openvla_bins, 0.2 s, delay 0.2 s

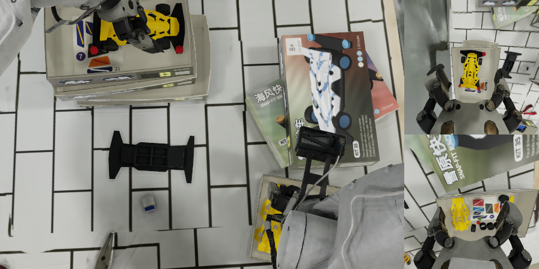R 173 98 890, 12 -18 98, 97 21 -8, 119. L -73 -180 797, 44 5 90, 12 99 -12, 106. Camera 940, 0 -22 -97

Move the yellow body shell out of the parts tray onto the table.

128 129 135 128 128 128 255 128 128 128 128 128 128 224
